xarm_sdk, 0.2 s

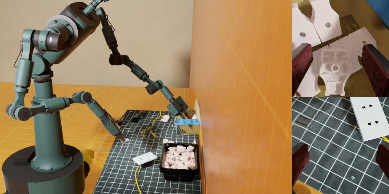R 298 -285 149, 52 24 -82, 42 -91 0, 60. L 634 134 75, 64 -23 -73, -34 -94 0, 43. Camera 579 -1773 910, -10 93 -34, 99 11 0
right.set_servo_cartesian([297.6, -284.5, 149.1, -179.9, -35.2, 24.9])
right.set_gripper_position(590)
left.set_servo_cartesian([633.5, 133.8, 74.9, -179.8, -43.0, -20.2])
left.set_gripper_position(429)

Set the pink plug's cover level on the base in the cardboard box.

right.set_servo_cartesian([297.7, -284.7, 149.1, -179.8, -35.1, 24.9])
right.set_gripper_position(586)
left.set_servo_cartesian([612.5, 134.1, 113.0, -179.9, -43.1, -19.6])
left.set_gripper_position(483)
